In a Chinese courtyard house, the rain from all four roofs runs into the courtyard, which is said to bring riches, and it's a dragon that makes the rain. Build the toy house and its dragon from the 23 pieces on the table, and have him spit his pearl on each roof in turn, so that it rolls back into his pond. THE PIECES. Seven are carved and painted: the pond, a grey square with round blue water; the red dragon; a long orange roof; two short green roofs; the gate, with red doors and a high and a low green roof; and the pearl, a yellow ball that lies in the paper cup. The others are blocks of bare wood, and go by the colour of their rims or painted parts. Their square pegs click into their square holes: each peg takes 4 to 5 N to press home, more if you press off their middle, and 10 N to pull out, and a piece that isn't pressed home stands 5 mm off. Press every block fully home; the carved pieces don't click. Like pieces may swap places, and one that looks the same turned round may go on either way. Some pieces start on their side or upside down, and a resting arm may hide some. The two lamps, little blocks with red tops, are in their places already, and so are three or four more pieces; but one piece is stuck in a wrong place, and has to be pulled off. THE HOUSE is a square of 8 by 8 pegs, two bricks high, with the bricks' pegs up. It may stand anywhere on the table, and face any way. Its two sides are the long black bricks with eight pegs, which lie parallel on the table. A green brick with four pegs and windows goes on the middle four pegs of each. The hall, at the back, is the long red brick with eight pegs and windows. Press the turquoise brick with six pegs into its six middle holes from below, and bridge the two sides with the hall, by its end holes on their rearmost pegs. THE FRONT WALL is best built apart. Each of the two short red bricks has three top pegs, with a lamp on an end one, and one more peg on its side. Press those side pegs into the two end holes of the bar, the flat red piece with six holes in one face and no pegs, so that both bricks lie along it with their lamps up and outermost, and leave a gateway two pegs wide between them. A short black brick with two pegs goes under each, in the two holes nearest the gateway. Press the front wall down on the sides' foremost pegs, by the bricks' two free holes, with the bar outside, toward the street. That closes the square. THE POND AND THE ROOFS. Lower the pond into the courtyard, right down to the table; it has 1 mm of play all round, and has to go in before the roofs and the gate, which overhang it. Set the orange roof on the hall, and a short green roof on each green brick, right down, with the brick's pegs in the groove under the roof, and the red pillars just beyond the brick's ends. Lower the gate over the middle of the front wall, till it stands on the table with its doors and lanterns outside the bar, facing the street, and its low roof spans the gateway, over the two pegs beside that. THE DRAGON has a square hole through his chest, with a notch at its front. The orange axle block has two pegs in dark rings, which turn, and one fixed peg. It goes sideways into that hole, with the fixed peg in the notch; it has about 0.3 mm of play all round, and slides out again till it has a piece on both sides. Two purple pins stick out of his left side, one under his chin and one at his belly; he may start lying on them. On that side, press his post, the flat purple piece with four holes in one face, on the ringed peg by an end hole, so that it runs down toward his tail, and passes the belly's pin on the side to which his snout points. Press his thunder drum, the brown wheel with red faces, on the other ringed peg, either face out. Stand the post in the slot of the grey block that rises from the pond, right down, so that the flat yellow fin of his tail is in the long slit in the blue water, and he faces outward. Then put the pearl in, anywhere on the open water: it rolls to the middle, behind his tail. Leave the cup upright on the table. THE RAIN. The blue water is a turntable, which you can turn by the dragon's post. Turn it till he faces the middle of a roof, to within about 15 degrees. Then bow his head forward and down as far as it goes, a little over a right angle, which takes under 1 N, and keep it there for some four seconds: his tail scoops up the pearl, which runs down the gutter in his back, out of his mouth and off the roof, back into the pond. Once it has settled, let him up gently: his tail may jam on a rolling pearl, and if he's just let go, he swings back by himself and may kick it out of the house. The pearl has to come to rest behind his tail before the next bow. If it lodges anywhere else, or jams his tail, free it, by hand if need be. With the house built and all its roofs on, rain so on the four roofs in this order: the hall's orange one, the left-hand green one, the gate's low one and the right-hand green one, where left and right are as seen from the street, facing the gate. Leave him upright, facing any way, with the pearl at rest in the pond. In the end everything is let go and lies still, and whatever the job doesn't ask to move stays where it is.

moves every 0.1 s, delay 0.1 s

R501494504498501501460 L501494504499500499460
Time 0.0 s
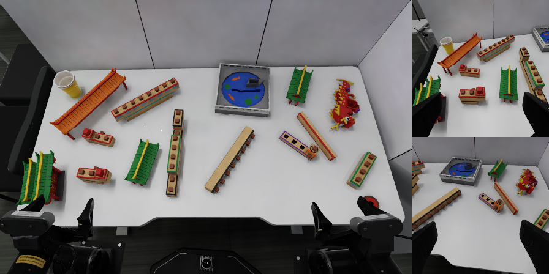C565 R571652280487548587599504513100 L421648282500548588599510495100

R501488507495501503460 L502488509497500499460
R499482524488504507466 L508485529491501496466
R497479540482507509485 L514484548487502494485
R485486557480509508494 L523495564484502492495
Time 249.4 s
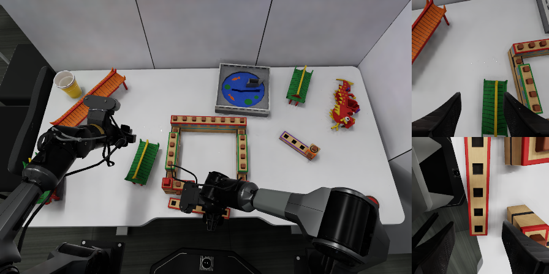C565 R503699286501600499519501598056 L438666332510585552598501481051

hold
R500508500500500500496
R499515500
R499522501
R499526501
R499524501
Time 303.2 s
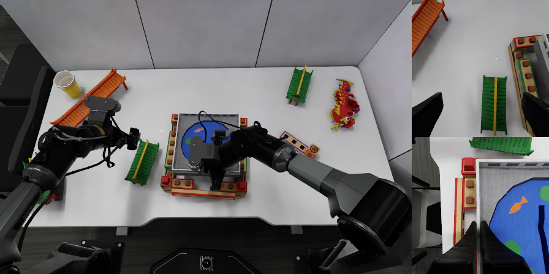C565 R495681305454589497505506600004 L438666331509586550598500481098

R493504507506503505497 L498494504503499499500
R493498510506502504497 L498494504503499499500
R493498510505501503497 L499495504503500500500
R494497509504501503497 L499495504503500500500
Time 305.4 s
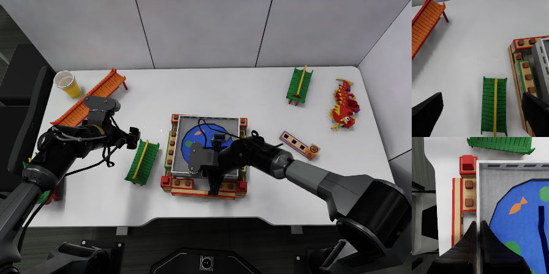C565 R493683307452587502508502600004 L438666332509586551598500481098

R499494501 L500496502
R499494501 L500496502
R499494501 L499496503
R499494501 L499497503
R499488501 L499497502
R499482501 L500496502
R499485501501499504497 L500497502
R500489500501499506497 L499497502
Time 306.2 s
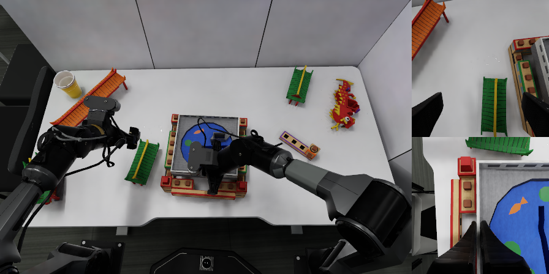C565 R493681307450587503507501600004 L438666332510586551598500481098

R501496499500499506497 L499497502
R502501500500500504497 L499497502
R501503501501501503497 L499497502
R501504502 L499497502
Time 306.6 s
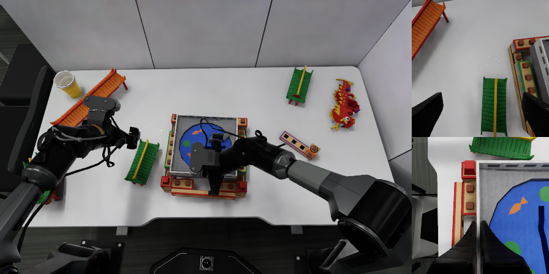C565 R493682307447585502506501600004 L438666332509586551598500481098

R501502501 L500497502
L500497502
L499497502
L499497503
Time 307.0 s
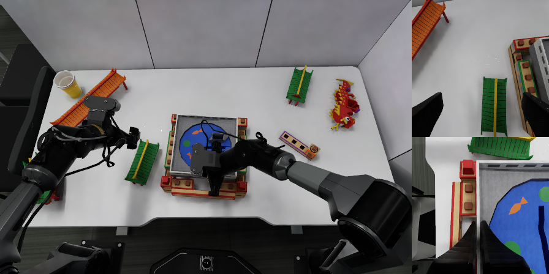C565 R492683307446584503507500600004 L438666332510586551598500481098

L499497502
L500497502
L499497502
L499497502
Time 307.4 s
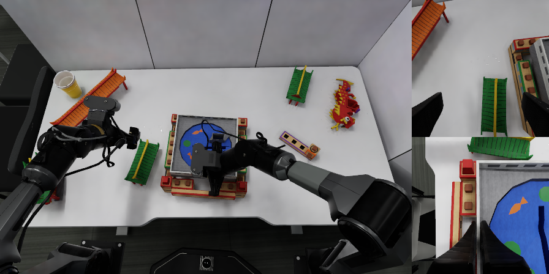C565 R493683307446584503507501600004 L438666332510586551598500481098

L499497502
L500497502
L500497502
L499497502
L499497502
L499497502
L499497502
L499497502
L500497502
L500497502
L499497502
L499497502
L499497502
L500497502
L499497502
L499497502
L499497502
R500502500 L500497502
R501504501500500501497 L500497502
R501506501 L500497502
R500508502 L499497502
R499509502 L499497502
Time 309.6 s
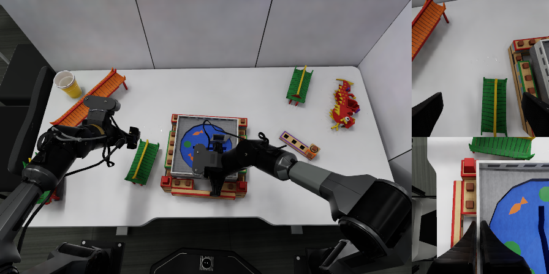C565 R493684306445584502506502600004 L438666332510585551598500481098

R499510504 L499497502
R499512504 L500497502
R500514504 L500497502
R500513504 L500497502
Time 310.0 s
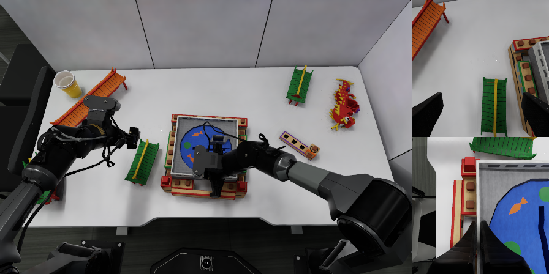C565 R493685306445583503506501600004 L438666332510585551598500481098

R500514503 L499498502
R500514502 L499498502
R500514502 L500497502
R500515501 L500498502
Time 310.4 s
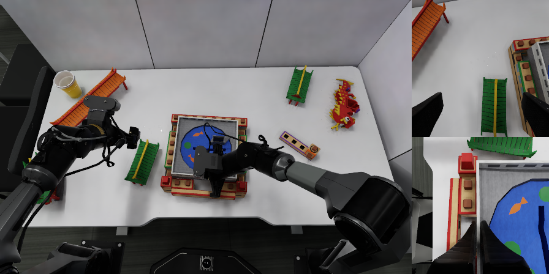C565 R493688307444583503507500600004 L438666332510585551598500481098

R500516500 L499498502
R500515500 L499497502
R500515501 L499497502
R500514501 L500498501
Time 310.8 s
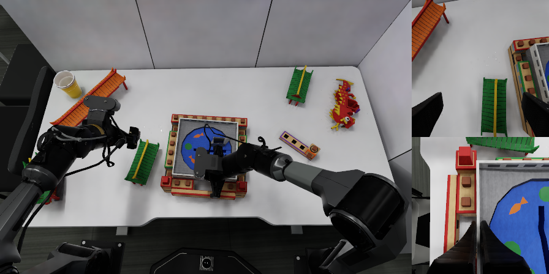C565 R493690307444583503507501600004 L438666332510585551598500481098

R500514501 L500498501
R500514501 L499498501
R500515501 L499497502
R500514501 L499498502
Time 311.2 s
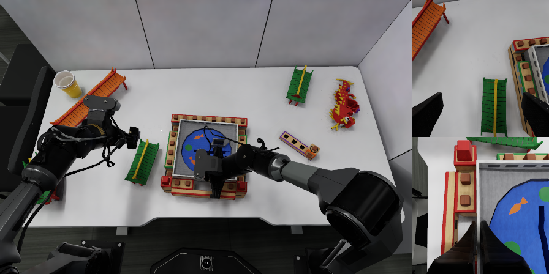C565 R493693307444583503507501600004 L438666332510585551598500481098

R500514501 L500498501
R500514501 L500498501
R500514501 L500498502
R501514500 L499498502
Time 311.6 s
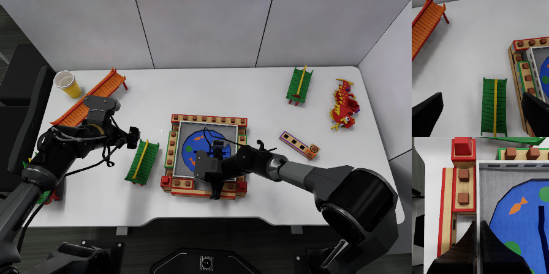C565 R493696307444583503507501600004 L438666332510585551598500481098

R501514500 L499498502
R501514500 L499498502
R501514500 L500498501
R502515499 L500498501
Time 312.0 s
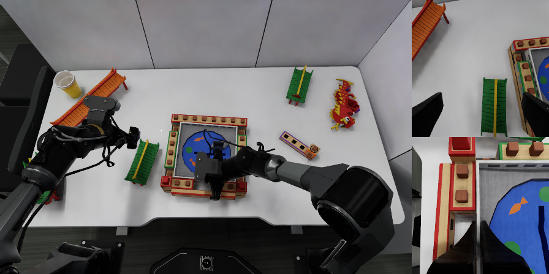C565 R493698307444583504507501600004 L438666332510585551598500481098

R502513499499500498497 L500498502
R503513498498500497497 L499498502
R504513497498500497497 L499498502
R504514496498500497497 L499498502
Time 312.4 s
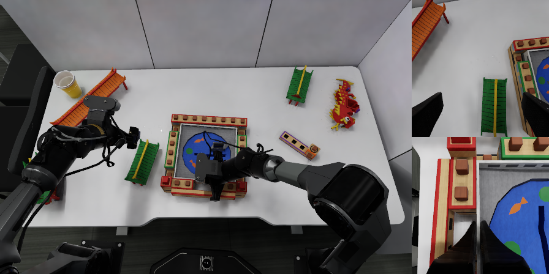C565 R493700307444583504507501600004 L438666332510585551598500481098

R506516495498499496497 L500498501
R507518494497499495497 L500498501
R507519493497499495497 L500498502
R509521492496499494497 L499498502
R500500500500500500497 L499498502
L499498502
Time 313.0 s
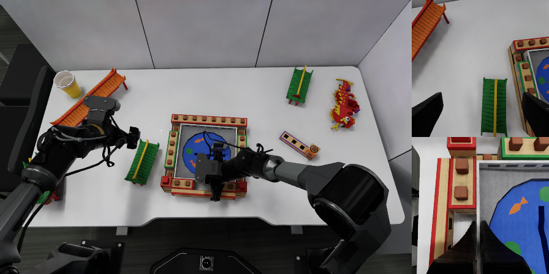C565 R493700307444583503507500600004 L438666332510585551598500481098

R501502499 L500498501
R501503499 L500498501
R507516495498499496497 L500498502
R513530491497499493497 L499498502
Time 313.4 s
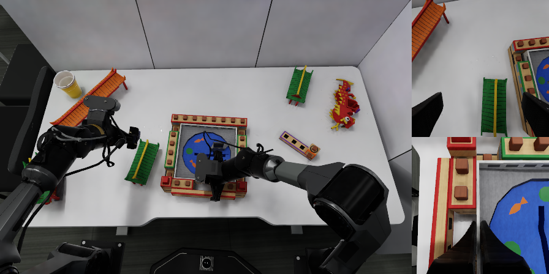C565 R493700307444583504507500600004 L438666332510585551598500481098

R512528491497499494497 L499498502
R512526491497499494497 L499498501
R512526491497498494497 L500498501
R512525491497499493497 L500498502
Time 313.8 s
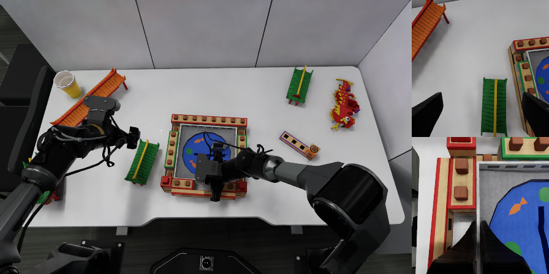C565 R493700307444583504507500600004 L438666332510585551598500481098

R512524491497499493497 L499498502
R512523491496499494497 L499498502
R512523491496499494497 L500498501
R512523491496499494497 L500498501
R512523491496499494497 L500498502
R512523491496499494497 L499498502
R512523491496499494497 L499498502
R511522491497499494497 L499498502
R511522491497499494497 L500498501
R511522491496499494497 L500498501
R511522491496499494497 L499498502
R511522491496499494497 L499498502
R511522491496499494497 L499498502
R511522491496499494497 L500498501
R511522491497499494497 L500498501
R511522491496499494497 L499498502
R511522491497499494497 L499498502
R511522491496499494497 L500498502
R511522491496499494497 L500498501
R511522491496499494497 L500498502
R511522491496499494497 L499498502
R506512496498499497520 L499498502
R501502500500500499520 L499498501
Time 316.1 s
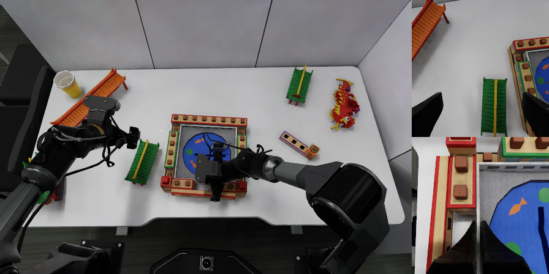C565 R494701307445583504507500600008 L438666332510585551598500481098

R501502499500500499514 L500498501
R501503496 L500498502
R506495495 L499498502
R512488495 L499498502
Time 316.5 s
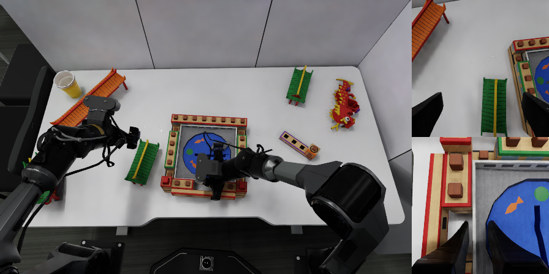C565 R494701308445583506507498600022 L438666332510585551598500481098

R518478497 L500498501
R521471499499500500500 L500498501
R530470516505498497500 L499498502
R538472532511496493500 L499498502
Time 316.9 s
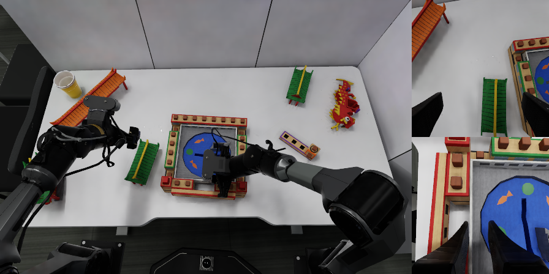C565 R503692312446584509505492600022 L438665332510585551598500481098

R540479541514496491500 L499498501
R537484545515497490500 L499498501
R524493533511498492500 L500498502
R513500523506499494500 L500498502
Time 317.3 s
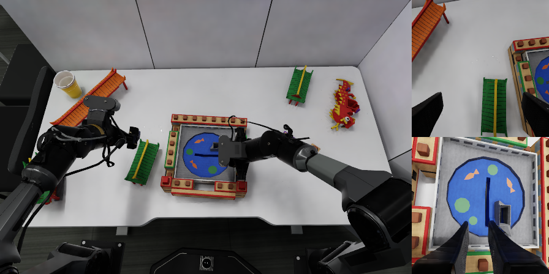C565 R514688324454587520499477597022 L438665332510585551598500481098

R504501511502500497500 L500498501
R500503504 L499498501
R499503501 L499498502
R499502501 L499498502
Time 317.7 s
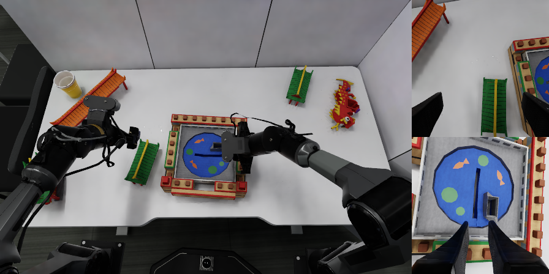C565 R515688326456587522497474597022 L438665332510585551598500481098

R499502501 L500498501
R499502501 L500498501
R499502501 L499498502
R499502501 L499498502
R498502500 L499498501
R499501500 L500498501
L500498501
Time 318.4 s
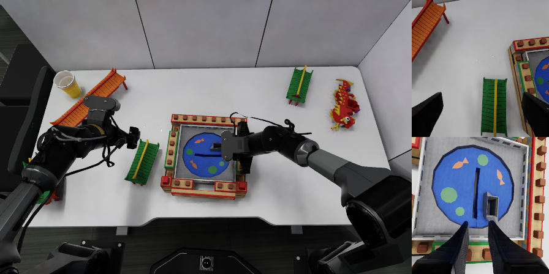C565 R515688326456587522498475597022 L438665332510585551598500481098

L499498502
L499498502
L499498502
L500498501
L500498501
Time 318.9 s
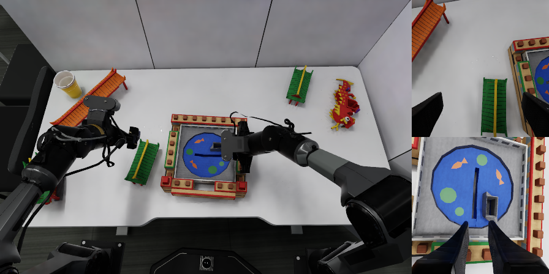C565 R515688327456587522498475597022 L438665332510585551598500481098

L500498502
L499498502
L499498501
L499498502
L500498502
L500498501
L499498501
L499498502
L500498502
R500500500500500500478 L500498501
R500500500500500500478 L500498501
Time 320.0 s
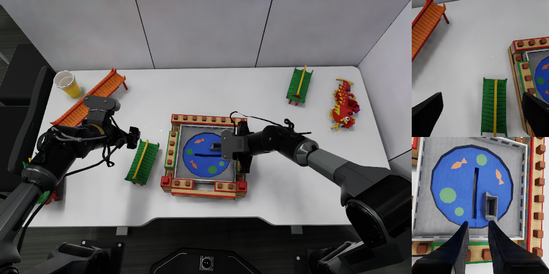C565 R515688327456587522499475597010 L438665332510585551598500481098

R500500500500500500490 L499498502
L499498502
L499498501
L500498501
L500498501
L499498502
L499498502
L500498501
L500498501
L499498501
L499498502
L499498502
L500498501
L500498501
L499498502
L499498502
L500498501
L500498501
L500498502
L499498502
L499498501
L499498502
L500498502
L500498501
L500498501
L499498502
L499498502
L499498501
L500498502
R497506501 L500498501
R493513502 L499498501
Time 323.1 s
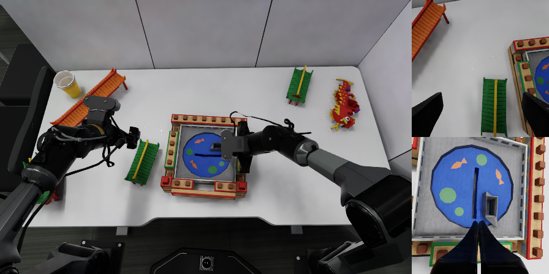C565 R515689326457588521499476597000 L438665332510585551598500481098

R489519504 L499498502
R486521506 L499498502
R484522508 L500498501
R484522509 L500498501
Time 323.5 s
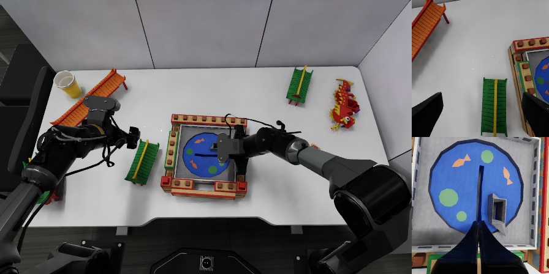C565 R511697327457588519498478598000 L438665332510585551598500481098

R487517511 L499498501
R491512512 L499498502
R494505515 L499498502
R495500517 L500498501
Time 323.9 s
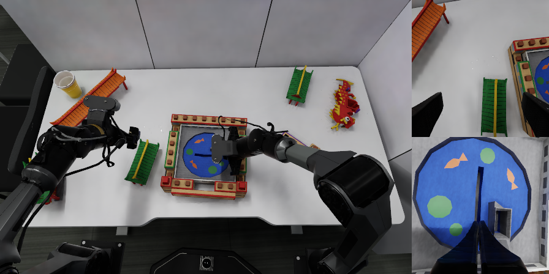C565 R508702329457588519498478598000 L438665332510585551598500481098

R494498519 L500498501
R494498518 L500498502
R493499516 L499498502
R492499516 L499498502
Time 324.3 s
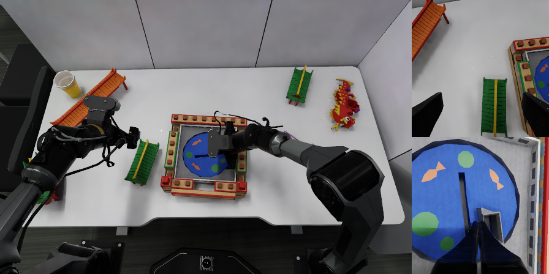C565 R505701334456588520497476597000 L438665332510585551598500481098

R490499515 L499498502
R488498515 L500498501
R485497513 L500498501
R483496511 L500498502
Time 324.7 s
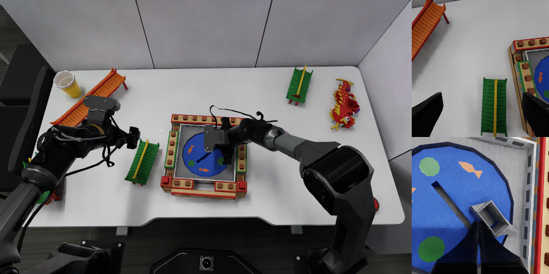C565 R502702339457588520498477597000 L438665332510585551598500481098

R483496507 L499498502
R484496504 L499498502
R489497502 L499498501
R493497501 L500498501
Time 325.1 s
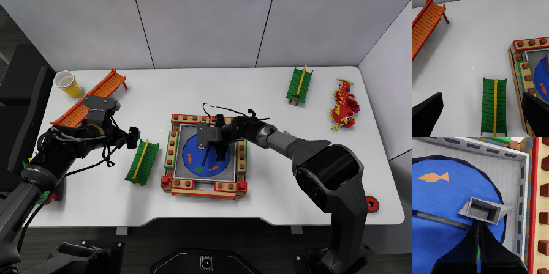C565 R498702340457588520498477597000 L438665332510585551598500481098

R496497501 L500498502
R497497501 L500498502
R497497501 L499498501
R497497501 L499498501
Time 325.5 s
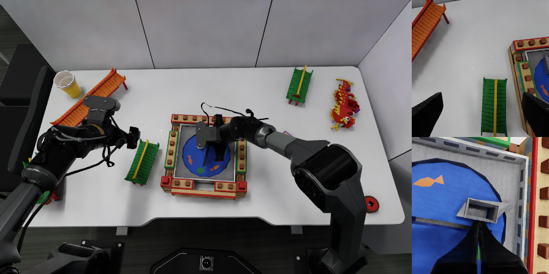C565 R498702340457588520498477597000 L438665332510585551598500481098

R497498501 L499498502
R498498501 L500498502
L500498501
L500498501
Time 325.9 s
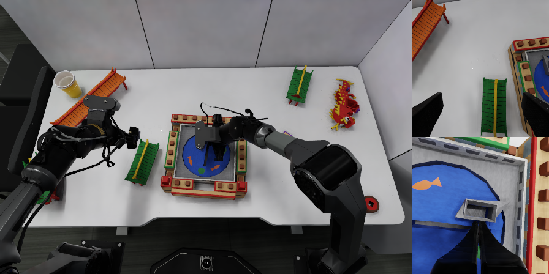C565 R497702340457588521498476597000 L438665332510585551598500481098

L499498502
L499498502
L499498502
L500498501
L500498501
L499498502
L499498502
L499498501
L499498501
L500498501
L500498501
L499498502
L499498502
L499498501
L500498501
R505493498500500501540 L500498501
R510486496500500501540 L500498501
R514474499499502501540 L499498502
R517467502497504501540 L499498502
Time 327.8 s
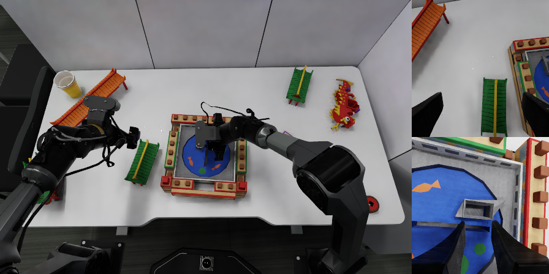C565 R498697340455587523499474597044 L438665332510585551598500481098

R531464521491518502540 L499498501
R544461539487530502527 L500498501
R558468553485542502511 L500498501
R566475558485548501500 L500498501
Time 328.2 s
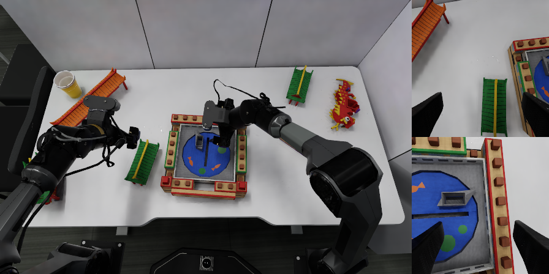C565 R508684352459587527526483595086 L438665332510585551598500481098

R572488555485551500500 L499498502
R576498551485552500500 L499498502
R580506546487553501500 L499498501
R583508543488553501500 L500498501
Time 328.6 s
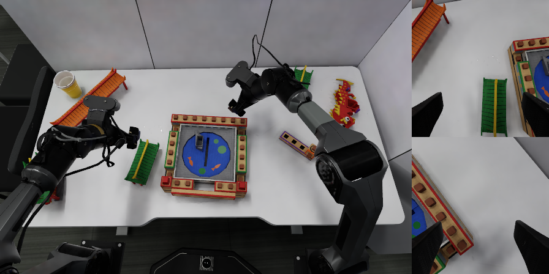C565 R530679372475590536575494566086 L438665332510585551598500481098

R585511539491553502500 L500498501
R587514536493554502500 L500498501
R588520531495553502500 L499498502
R589525527496553502500 L499498501
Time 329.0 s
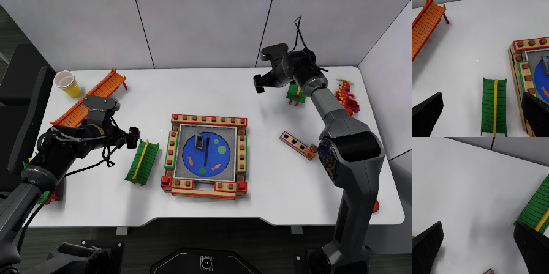C565 R560682387498592540600500505086 L438665332510585551598500481098

R578532519497544502500 L500498501
R566537513498536501500 L500499501
R543534505497522500500
R525528503498512500500 L499499501
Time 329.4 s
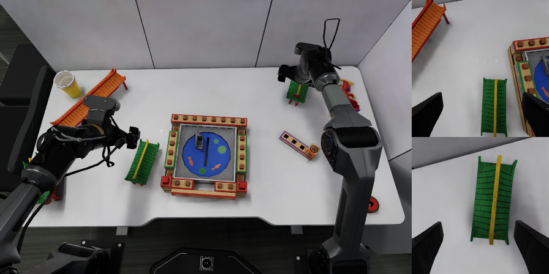C565 R579691391511592537595501468086 L438665332510585552598500481098

R512516501499505499500
R507508501
R507504500
R506503499
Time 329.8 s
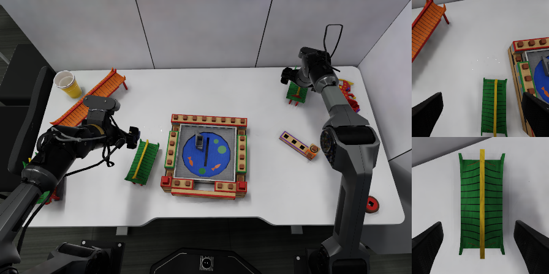C565 R580694392512592536594501465086 L438665332510585552598500481098

R505504499
R505504499
R505504499
R505504499
R505504499
R505503499
R504501499
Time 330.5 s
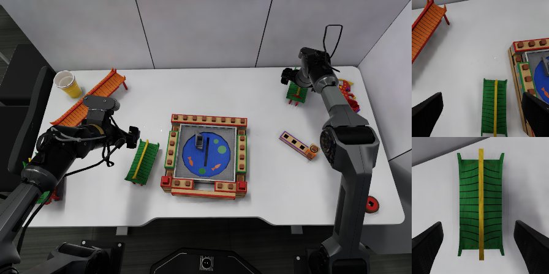C565 R580695392513592536594500465086 L438665332510585552598500481098

R503500499
hold
R503507502
R505514505
R507521508
R507524509
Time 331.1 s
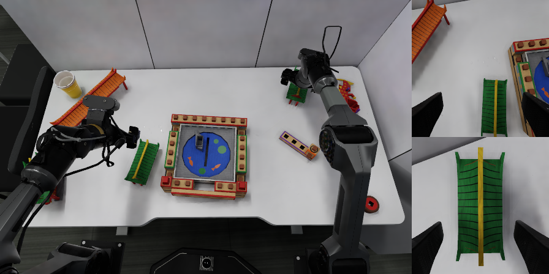C565 R582700393513593535593500464086 L438665332510585552598500481098

R506522509
R504518508
R502510506
R501504503
